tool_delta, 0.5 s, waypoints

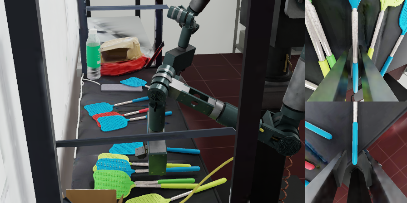R 79 600 1453, -21 97 15, 61 1 80, 25. L 8 628 899, -1 95 31, -5 -31 95, 7. Camera 658, 0 42 91, 100 0 0

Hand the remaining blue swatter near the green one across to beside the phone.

R500500500500500500499 L440537506511492517493
